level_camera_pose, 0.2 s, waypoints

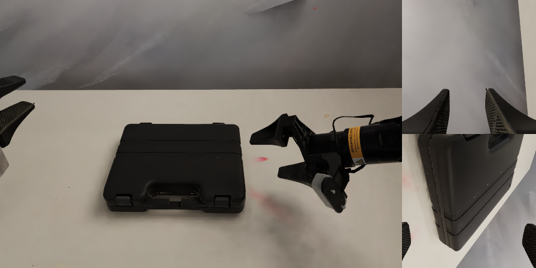R 121 382 347, -75 54 38, -57 -82 3, 99. L -249 215 312, 38 12 92, -9 99 -9, 31. Camera 492, -1 68 73, 100 2 0
R530595337425554538443418503099 L438554328538512592491599491031

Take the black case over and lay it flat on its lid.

R530596337425554538442418504099 L438554328538512592491599491030
